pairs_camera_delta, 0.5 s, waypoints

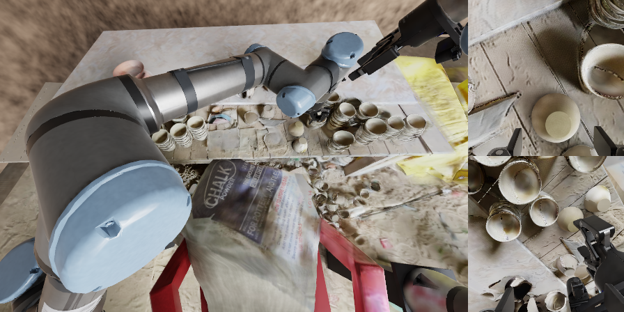R 363 -256 452, -33 21 92, -60 70 -37, 87. L 276 -153 617, 14 24 96, 90 38 -23, 72. Camera 584, -6 -41 -91

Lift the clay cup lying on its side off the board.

R: position x=+0 y=-1 z=-1 rotation rx=+0.0 ry=+0.2 rz=+0.0 grip=+1 | L: position x=+0 y=-2 z=-4 rotation rx=+0.1 ry=+0.0 rz=+0.0 grip=-1
